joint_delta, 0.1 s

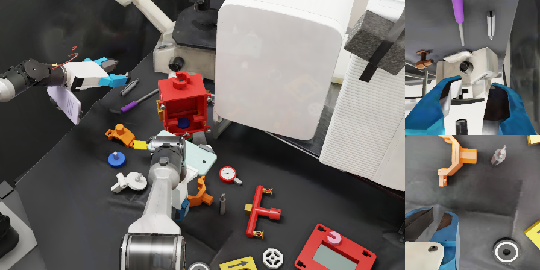R joints 35 92 -69 -2 64 163, 276 -94 66, 14 3 -99, 9 -100 -1, 18. L joints 14 96 -69 -40 27 13, 541 273 144, 81 -14 -57, 21 98 6, 38. Camera -191 -482 1119, 53 34 -78, 54 -84 0

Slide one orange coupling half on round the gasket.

R492539475509501510499 L500500500500500500501
